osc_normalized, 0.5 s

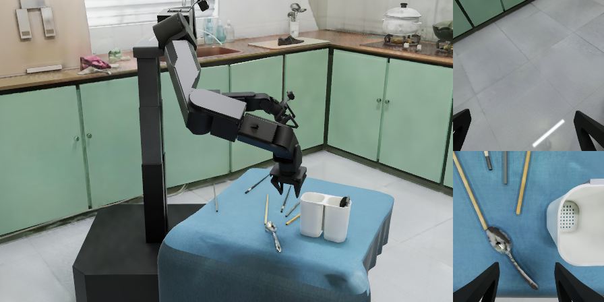R 489 -470 144, 12 24 -96, 89 -46 -1, 51. L 604 268 160, 82 9 -56, 0 -99 -15, 99. Base. Camera 261 -2027 856, 2 94 -34, 100 -2 0

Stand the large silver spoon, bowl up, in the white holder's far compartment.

[-0.161, 0.007, -0.218, -0.374, 0.121, 0.433, -0.07, 0.000, 0.000, 0.000, 0.000, 0.000, 0.000, -0.98, 0.000, 0.000, 0.000]
